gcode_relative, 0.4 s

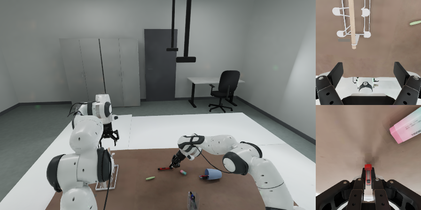R 642 -6 24, -1 57 -82, -100 -2 -1, 13. L 513 436 337, -15 -3 -99, 5 -100 3, 88. Camera -411 180 976, 93 -7 -36, -7 -100 0

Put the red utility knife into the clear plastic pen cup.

T1 G91 G1 X-15.5 Y-3.8 Z47.7 A-0.2 B-7.8 C15.0 S0.2
T2 G91 G1 X0.0 Y0.0 Z0.0 A0.0 B0.0 C0.0 S88.0
